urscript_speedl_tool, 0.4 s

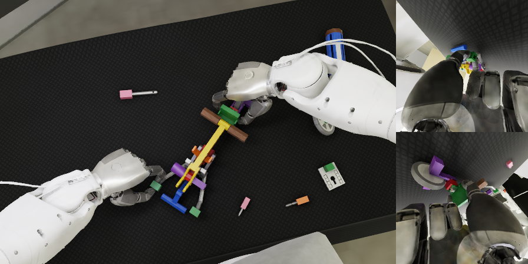R 85 882 283, -17 96 -21, 81 1 -59, 45, tips -47 -71 198, -46 -128 200, -20 -77 100, 0 -78 94, 18 -84 82. L -100 898 108, 44 89 -9, 44 -13 89, 13, tips -40 85 190, -40 108 191, -22 77 101, -3 78 96, 16 84 85. Camera 940, 0 97 26, 100 0 0

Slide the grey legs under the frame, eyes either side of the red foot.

speedl(in_tool([0.000, 0.000, 0.000, 0.00, 0.00, 0.00]), a=5) # right
rq_move(255) # right
set_thumb([0.000, 0.000, 0.000]) # right
set_index([0.000, 0.000, 0.000]) # right
set_middle([0.000, 0.000, 0.000]) # right
set_ring([0.000, 0.000, 0.000]) # right
set_little([0.000, 0.000, 0.000]) # right
speedl(in_tool([0.000, 0.010, 0.002, 0.00, 0.00, 0.00]), a=5) # left
rq_move(255) # left
set_thumb([0.000, 0.000, 0.000]) # left
set_index([0.000, 0.000, 0.000]) # left
set_middle([0.000, 0.000, 0.000]) # left
set_ring([0.000, 0.000, 0.000]) # left
set_little([0.000, 0.000, 0.000]) # left
